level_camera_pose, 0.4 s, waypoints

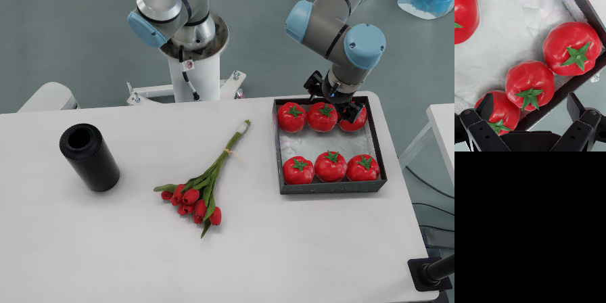R 262 867 592, 0 98 18, -74 -12 66, 88. Camera 973, 1 88 47, 100 -1 0
R566717398500598518426488566088

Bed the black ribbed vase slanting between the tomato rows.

R532708369503599512430494571088
